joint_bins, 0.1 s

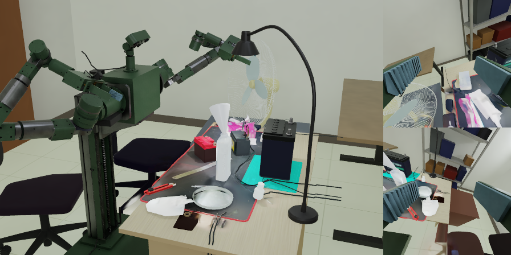R joints 152 25 -57 -128 125 94 30, 185 -477 412, 93 -1 -37, 10 -95 28, 86. L joints -36 38 -15 -135 -68 97 -60, 463 376 410, 93 2 -37, -10 -94 -31, 86. Camera 905 -1674 802, -32 88 -34, 94 34 0

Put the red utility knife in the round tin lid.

127 129 128 128 128 127 128 254 128 128 128 128 128 128 128 255
